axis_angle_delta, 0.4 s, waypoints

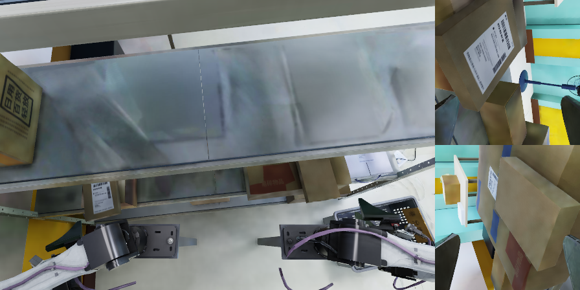R 108 -454 -250, 93 -12 -36, -38 -20 -90, 87. L 29 512 -261, 84 40 -37, 45 -10 89, 87. Camera -2 8 696, 34 3 -94, 0 -100 -3

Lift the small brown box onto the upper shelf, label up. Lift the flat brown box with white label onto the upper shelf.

right position: -1.4 1.0 -10.4; rotation: 0.63 -0.36 -0.68 20.7
left position: -0.9 0.3 -10.6; rotation: -0.55 -0.59 0.59 21.1
